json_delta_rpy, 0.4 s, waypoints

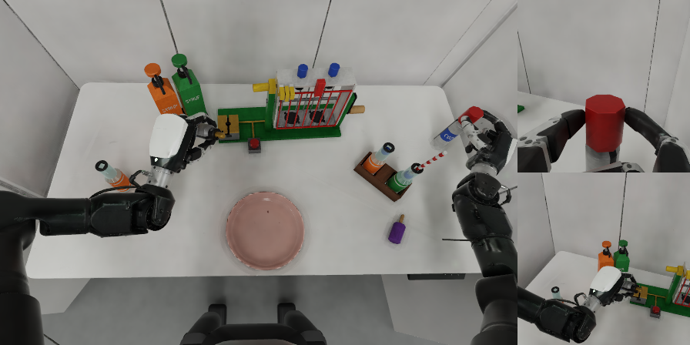R 555 -574 146, 93 35 -7, 36 -93 2, 33, tips 5 122 184, 7 178 178, 0 118 110, -25 125 117, -49 124 113. L 507 90 148, 49 -62 -61, 74 -7 67, 15, tips 3 134 186, 4 165 183, 10 119 114, 34 124 118, 58 125 113. Camera 151 2 717, 40 -3 -92, -2 -100 3

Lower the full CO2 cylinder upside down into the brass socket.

{"right": {"position": {"x": 0.9, "y": 2.5, "z": -1.9}, "rotation": {"roll": -0.1, "pitch": 0.3, "yaw": 0.8}, "grip": 0.00, "thumb": {"thumb_x": 0.0, "thumb_y": -0.1, "thumb_z": 0.0}, "index": {"index_x": 0.1, "index_y": -0.6, "index_z": -0.1}}, "left": {"position": {"x": 0.0, "y": 0.0, "z": -0.1}, "rotation": {"roll": 0.0, "pitch": 0.1, "yaw": 0.0}, "grip": 0.00, "thumb": {"thumb_x": 0.3, "thumb_y": -0.7, "thumb_z": 0.3}, "index": {"index_x": 0.0, "index_y": 0.4, "index_z": 0.2}}}
